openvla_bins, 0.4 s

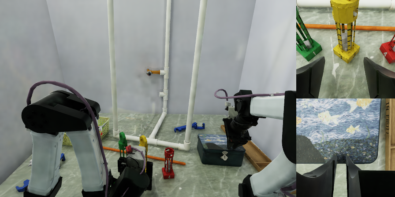R 348 196 680, 6 58 81, 100 3 -10, 13. L -32 273 618, 20 -25 95, 98 8 -18, 64. Camera 520, 0 -94 -35

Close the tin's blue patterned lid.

128 137 129 134 127 127 37 128 128 128 128 128 128 183
